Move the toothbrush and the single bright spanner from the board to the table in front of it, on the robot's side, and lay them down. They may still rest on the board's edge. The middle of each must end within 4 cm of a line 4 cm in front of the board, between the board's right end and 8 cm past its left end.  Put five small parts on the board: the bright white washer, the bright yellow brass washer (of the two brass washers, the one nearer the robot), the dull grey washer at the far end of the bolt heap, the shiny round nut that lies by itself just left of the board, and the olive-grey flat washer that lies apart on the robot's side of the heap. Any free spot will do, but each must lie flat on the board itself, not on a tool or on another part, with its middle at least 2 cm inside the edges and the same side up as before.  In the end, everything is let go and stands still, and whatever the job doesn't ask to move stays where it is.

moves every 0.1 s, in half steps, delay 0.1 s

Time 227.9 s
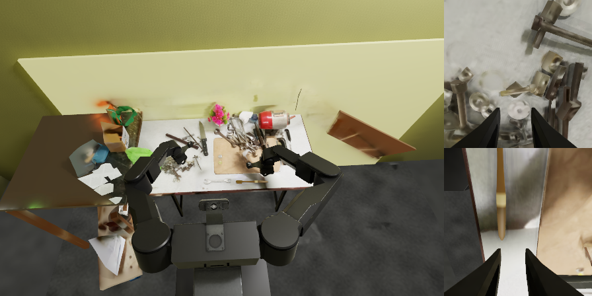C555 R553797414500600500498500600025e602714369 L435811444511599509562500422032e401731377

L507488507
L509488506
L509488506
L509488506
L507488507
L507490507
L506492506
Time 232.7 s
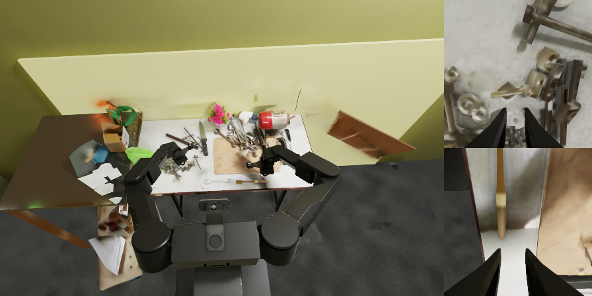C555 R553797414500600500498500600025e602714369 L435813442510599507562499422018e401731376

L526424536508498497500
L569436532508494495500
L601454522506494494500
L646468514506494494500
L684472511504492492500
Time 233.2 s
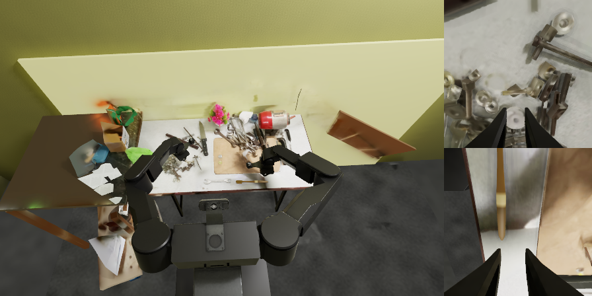C555 R553797414500600500498500600025e602714369 L443805447506599510571503430018e406731379

L706476504503494491500
L704484500502490492500e625528526
L685486501501488494500e630522520
L671488502500486493500
L629490506501486497500
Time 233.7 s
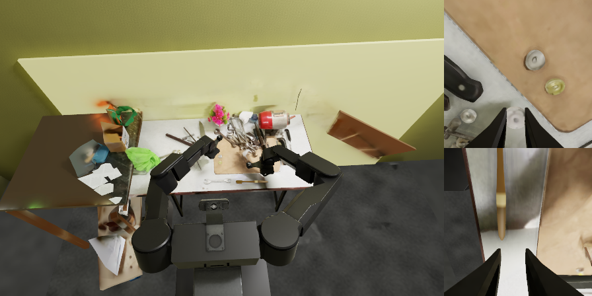C555 R553797414500600500498500600025e602714369 L488804447509599512578500438018e431735384

L598488510502486499500
L560490511502490499500
L535492510502494499500
L517496508
L509502503
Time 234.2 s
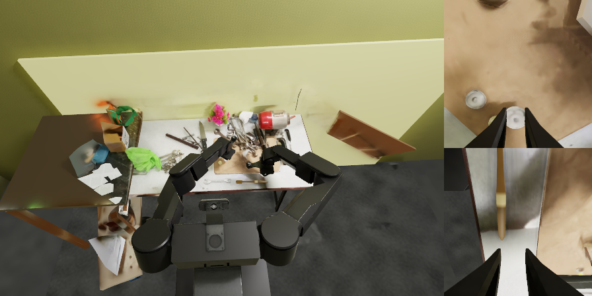C555 R553797414500600500498500600025e602714369 L501806446508599512582500443018e447736384

L512506497
L513516491
L514510493
L512502497
L513496501
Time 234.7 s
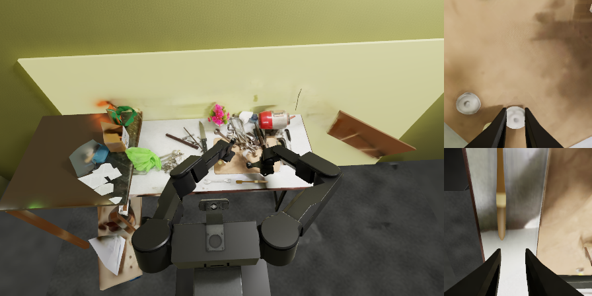C555 R553797414500600500498500600025e602714369 L501810445508599512583500444018e448738383

L513498498
L512500497
L512500497
L514494500
L514492503
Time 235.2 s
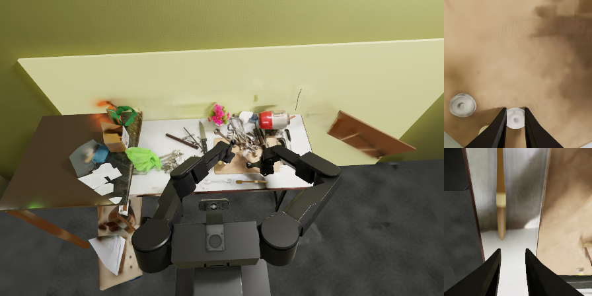C555 R553797414500600500498500600025e602714369 L501812444508599512583500444018e448739383

L514490503
L513492501
L513490501
L513490501
L513492501
L511492502
L505492504
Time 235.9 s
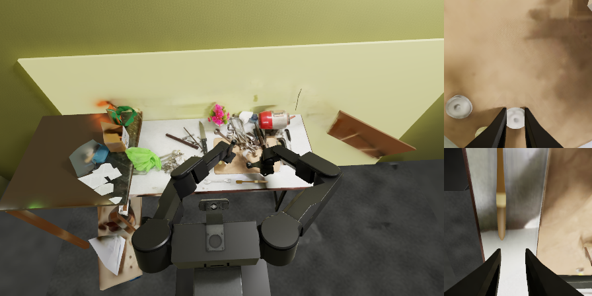C555 R553797414500600500498500600025e602714369 L503812444509599512582500443018e448739383

L498494504
L496496505
L496496505
L496496505
L496496505
L496496505
L498496504
hold
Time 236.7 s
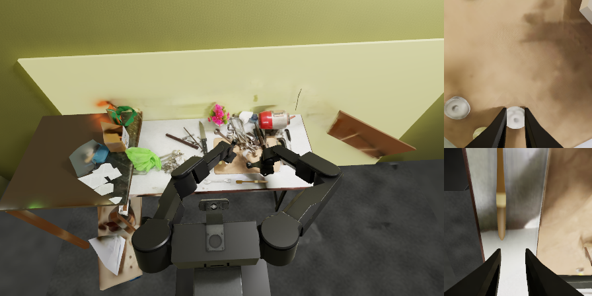C555 R553797414500600500498500600025e602714369 L503811444509599513582500443018e449738383

hold
hold
L500500500500500500516
L500500500500500500516
L500500500500500500511
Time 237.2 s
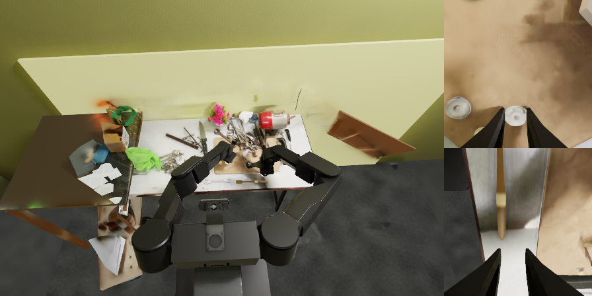C555 R553797414500600500498500600025e602714369 L503811444509599513582500443032e449738383

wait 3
L499490503
L499480506
L497462509
L494450513
L465448520
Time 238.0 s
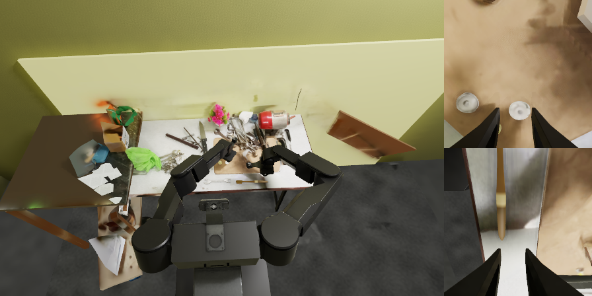C555 R553797414500600500498500600025e602714369 L502806446507599513582502443032e446736384

L439454523
L393474527
L369490526499498498500
L363496525
L371494525
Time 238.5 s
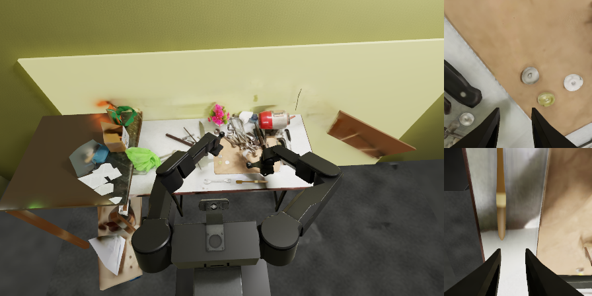C555 R553797414500600500498500600025e602714369 L477801452506599512582502443032e431733385

L405496519499498498500
L425504513
L458516506
L482524498
L493532493
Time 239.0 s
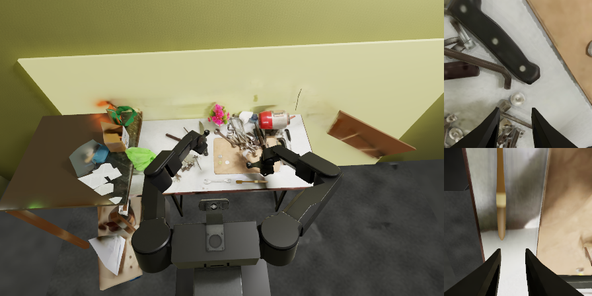C555 R553797414500600500498500600025e602714369 L462802455507599513582502443032e421732384

L497538488
L499540484
L499538484
L498526487
L502518489
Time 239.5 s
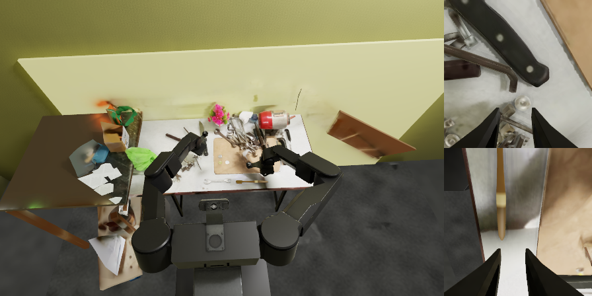C555 R553797414500600500498500600025e602714369 L460805455507599513583501444032e421733383

L507516488
L507516488
L507518488
L507516488
L505514489
L506508494
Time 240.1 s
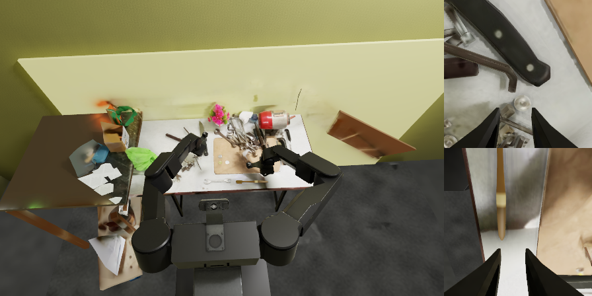C555 R553797414500600500498500600025e602714369 L460807454507599512583501444032e421733383

L503502498
hold
hold
hold
L502504499500502500495
L503508498500502500495
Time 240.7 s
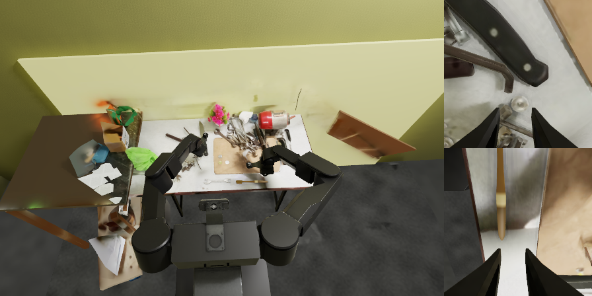C555 R553797414500600500498500600025e602714369 L461807454508599512582501443029e421734383

L503514498500500500492
L499516496498498501492
L497518495498498501492
L496516498500498500492
L496518498500498500492
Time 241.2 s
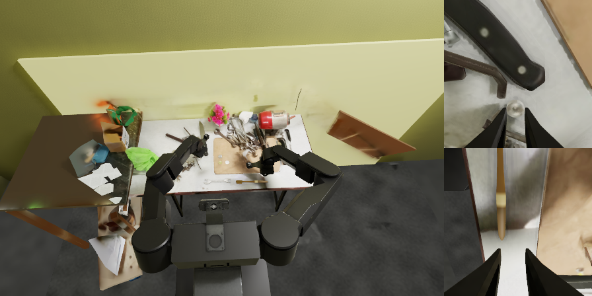C555 R553797414500600500498500600025e602714369 L462810453508599512582500443015e422735383

L495518496498500501494
L495518496498500501495
L496516498500498500495
L493514497500498500495
L494514494
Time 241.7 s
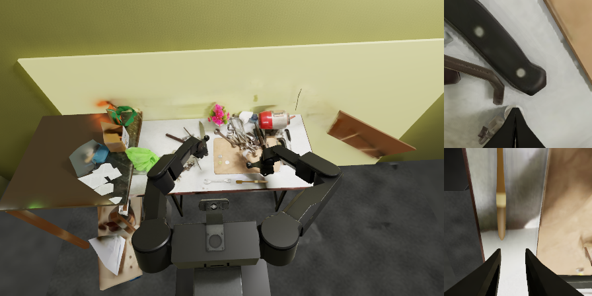C555 R553797414500600500498500600025e602714369 L462812453508599513582500443000e423736383

L499514491
L504514488
L510514482497500502506
L515514478
L518514476
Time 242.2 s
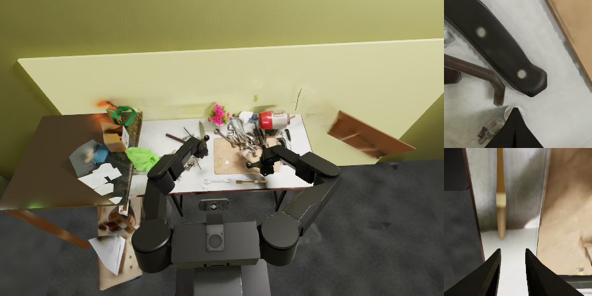C555 R553797414500600500498500600025e602714369 L463812453507599513583502444000e423736382

L518516476
L513516477
L513516477
L507516481
L500514486
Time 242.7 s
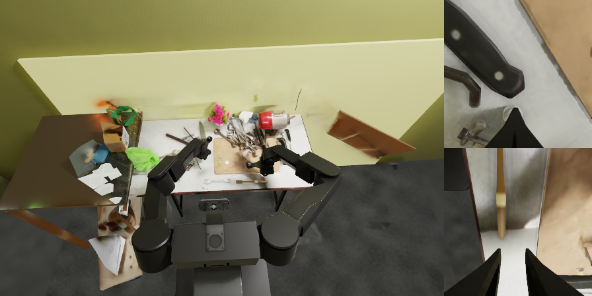C555 R553797414500600500498500600025e602714369 L467812450507599513583501444000e423737382

L496502493
L494490499
L491478501501500497514
L489468505507498496509
L493476504508500495533
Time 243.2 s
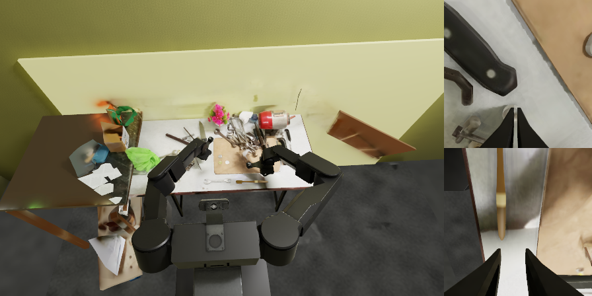C555 R553797414500600500498500600025e602714369 L468810449508599513582501443010e423738382

L488494503504500495526
L491500501501498497517
L493500500
L494498502
L495496503
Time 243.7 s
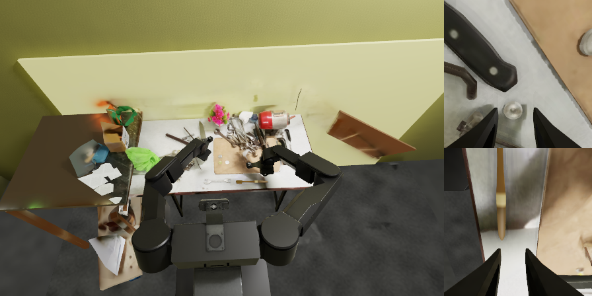C555 R553797414500600500498500600025e602714369 L468810449509599515582501442036e420738381

L494496502
L494498502
L494498502
L494498502
L494498502
hold
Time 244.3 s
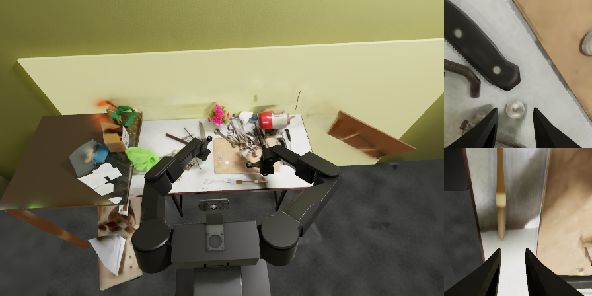C555 R553797414500600500498500600025e602714369 L467809450509599515582501443036e420738381

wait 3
L499508498
L498516497
L496522493
L495524492
L497520495
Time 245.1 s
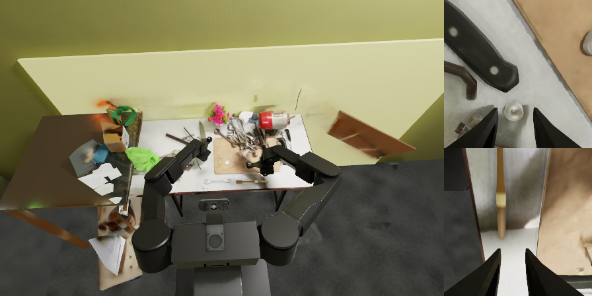C555 R553797414500600500498500600025e602714369 L467812449510598515582500443036e420739381

L495520496
L494516499
L496512498
L497508499499500503495
L497506499499500503495
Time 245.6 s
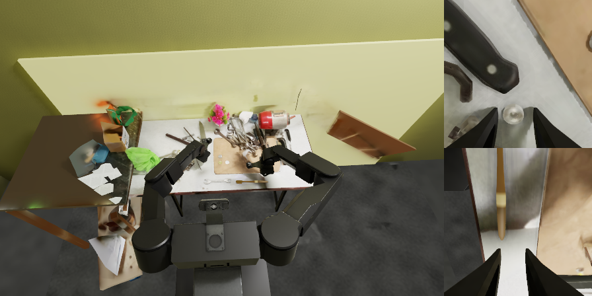C555 R553797414500600500498500600025e602714369 L467813449510598515582500443034e420739380

L497506499499500503492
L499506498498500501492
L497506499499500503492
L497506499499500503492
L499504498498500501492
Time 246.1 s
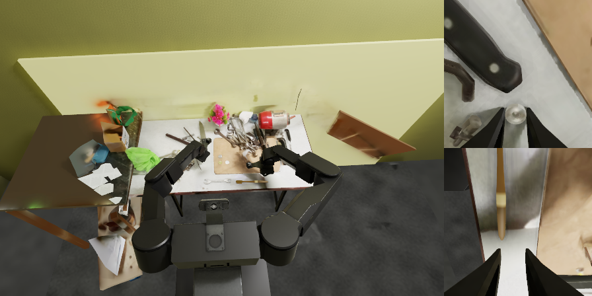C555 R553797414500600500498500600025e602714369 L466813449510598515582500443019e420739380

L497504499500500500492
L496504501501498502494
L496504501501498502494
L499504498498500501495
L499504498498500501495
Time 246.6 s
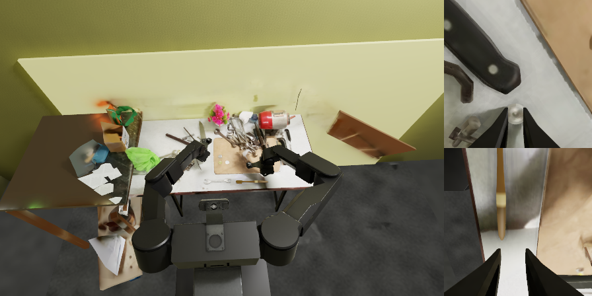C555 R553797414500600500498500600025e602714369 L466813449510598515582500443015e420739380

L496496501498500501506
L495486503
L496466508
L502446513
L522434515
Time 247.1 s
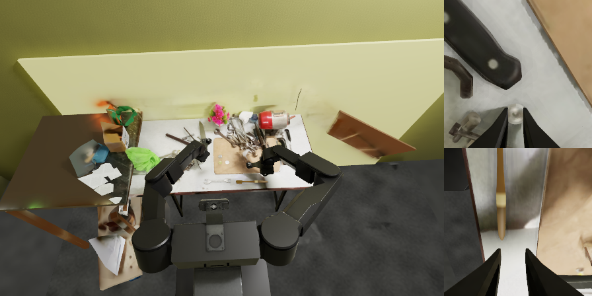C555 R553797414500600500498500600025e602714369 L465812448507599512583501444015e420739381

L538426514507502496500
L576444491506504494500
L605460474504506492500
L634472460504508492500
L662482444504510492500
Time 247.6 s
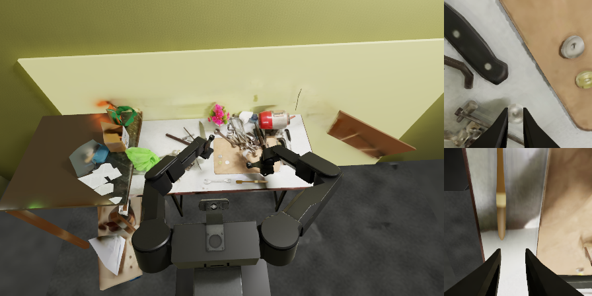C555 R553797414500600500498500600025e602714369 L476804447506599515585503448015e423738382

L656488438502512492500
L631490445501510494500
L584494464502506496500
L559500473501506497500
L531510482
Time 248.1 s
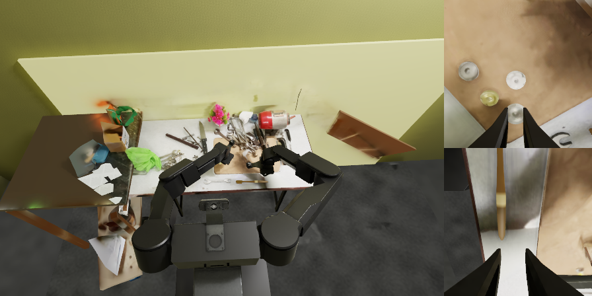C555 R553797414500600500498500600025e602714369 L501804437509598516583501445015e435742382

L520516487
L515518490
L509522492
L510516493e507496503
L512510492e508492504
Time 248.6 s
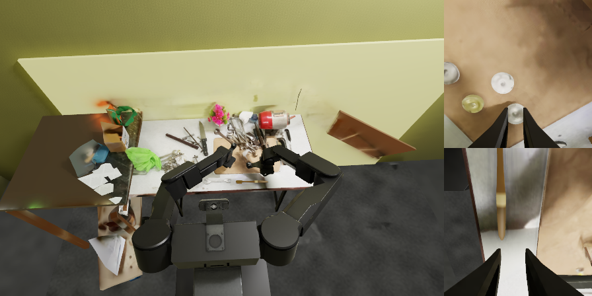C555 R553797414500600500498500600025e602714369 L502810435510598516583501444015e437744381

L511502495
L512492504
L511494502
L513496501
L514494500
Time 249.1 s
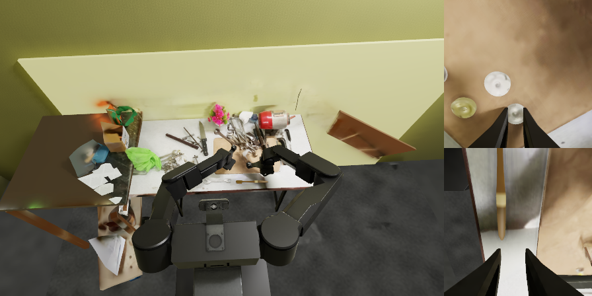C555 R553797414500600500498500600025e602714369 L502812434509598516583502444015e438744381

L513492498
L513492498
L513492498
L513492498
L510494501
L501496502
L497498502
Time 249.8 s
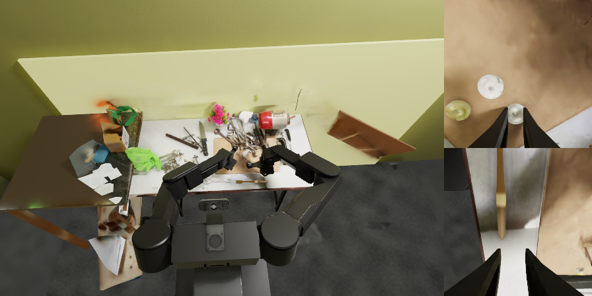C555 R553797414500600500498500600025e602714369 L504812434510598516582501443015e439744381

L497498502
L497498502
L497498502
L498498501
L499496503
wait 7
L500500500500500500519
L500500500500500500519
L500500500500500500514
hold
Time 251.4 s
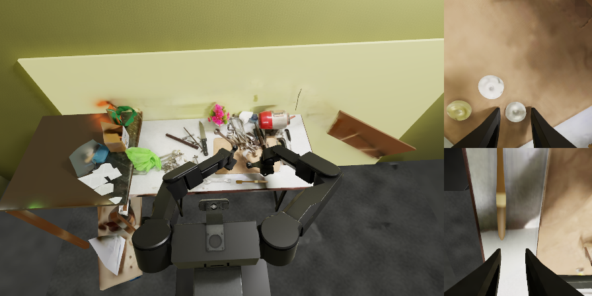C555 R553797414500600500498500600025e602714369 L504811434510598516582501443033e439743381

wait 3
L501492502
L499484503
L496470508
L494460506
L473462503502504499500
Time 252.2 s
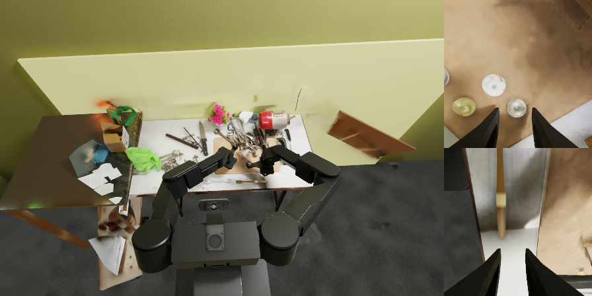C555 R553797414500600500498500600025e602714369 L504807434509598515582501442033e435742382

L450470497503506498500
L414488482501508497500
L395496471501510497500
L371500460501514497500
L359510446499518498500e354494450
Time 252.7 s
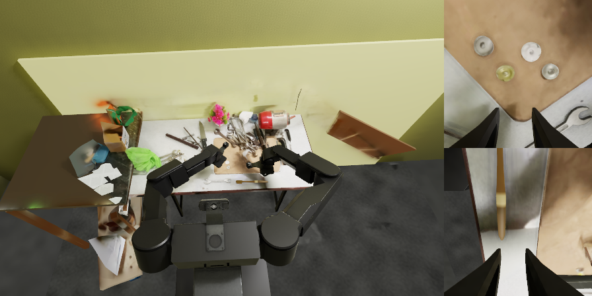C555 R553797414500600500498500600025e602714369 L483801432512598517577502436033e415739378

L348512440499518498500
L343510440500518500500
L353512436499518498500
L362514440497516499500
L387512452497512499500
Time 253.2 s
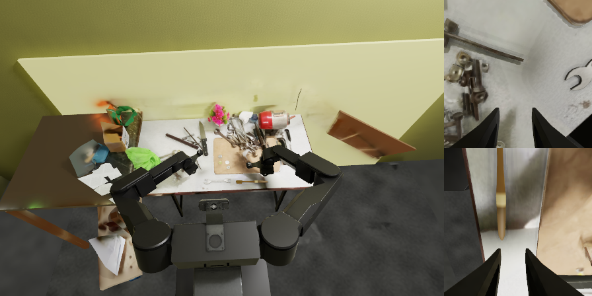C555 R553797414500600500498500600025e602714369 L447801421516597516565501424033e385734364

L405510462498510501500
L440514467497508499500e463500458
L461518473e476508468
L482526480
L490528488
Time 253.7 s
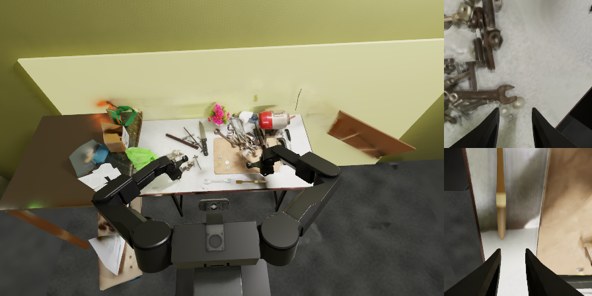C555 R553797414500600500498500600025e602714369 L433803416518597514561500420033e374731355

L491532489
L491536487
L490534488
L492528488
L493522490
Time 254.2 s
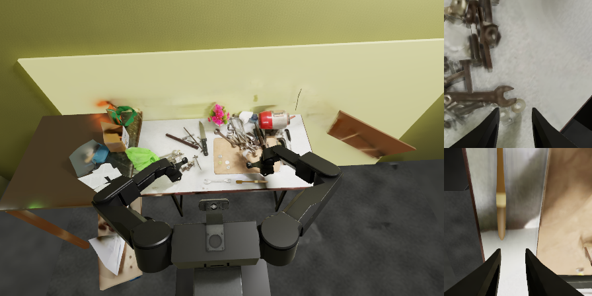C555 R553797414500600500498500600025e602714369 L433806415519597515561500421033e374732354

L493520490
L493518490
L493518490
L493518490
L496514493
L496508498
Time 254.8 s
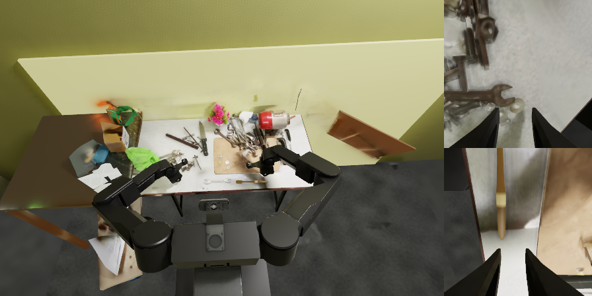C555 R553797414500600500498500600025e602714369 L432808414518597514561500421033e374733354

L499504498
hold
hold
hold
hold
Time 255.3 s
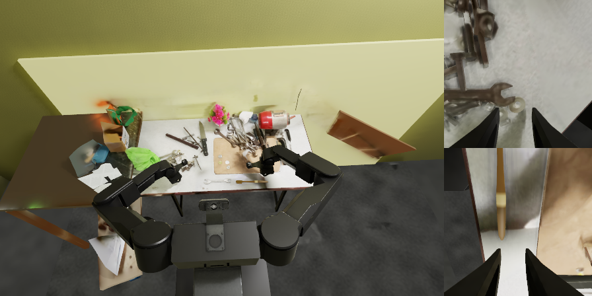C555 R553797414500600500498500600025e602714369 L432808414517598514561500421033e374733354

hold
L502502499500502500495
L504506499500502500495
L504510499500500500492
L507510500500500500492
L509512499500500500492
L510514501502500499492
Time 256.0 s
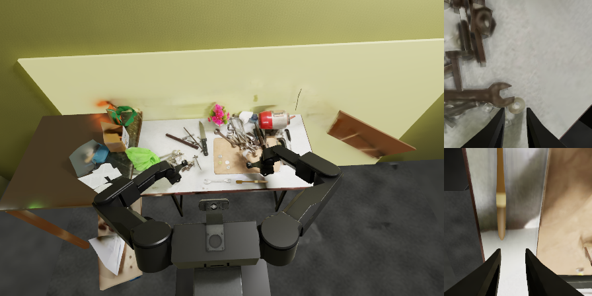C555 R553797414500600500498500600025e602714369 L432810414517597514561501421017e374734353

L508516497500500500492
L505516497498500501494
L506514498499502498495
L506514498499502498495
L505514497498500501495
